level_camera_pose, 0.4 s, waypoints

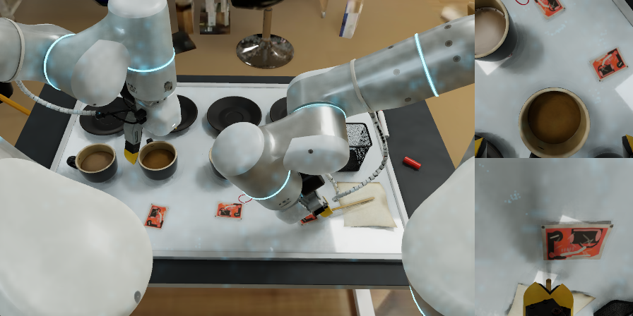R 222 799 507, 49 85 17, -34 0 94, 4. L -195 731 646, 0 100 0, -65 0 -76, 120. Camera 831, 1 77 64, 100 -1 0
R555700377549585517466500594004 L451683411500600500435500424120

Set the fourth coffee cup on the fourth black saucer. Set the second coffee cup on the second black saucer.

R555700377549585518466500594028 L451683411500600500435500424121
